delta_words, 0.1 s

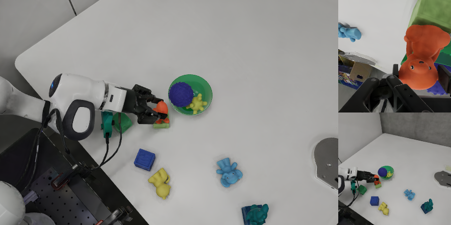R -23 966 376, 82 57 2, -20 26 94, 58. Camera 1082, 0 94 35, 100 0 0

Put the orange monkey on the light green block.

R left 2 up 1 near 1 tipaway 0 open 24
